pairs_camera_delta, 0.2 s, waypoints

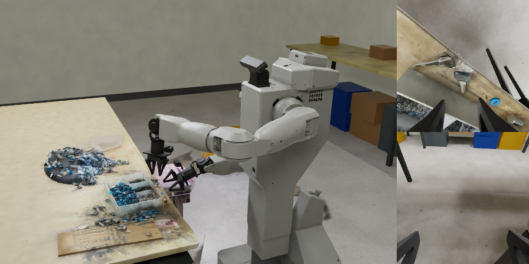R -155 270 2238, -87 45 -20, -38 -34 86, 89. L -181 175 1896, -6 97 22, 89 15 -43, 35. Base. Camera 877, 0 -94 -34

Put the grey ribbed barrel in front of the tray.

R: rotation rx=+0.0 ry=+0.0 rz=-0.1 | L: position x=-13 y=-12 z=-28 rotation rx=+1.9 ry=+5.4 rz=+0.8 grip=+2 | base forward=+0 left=+0 turn_left=+0.0
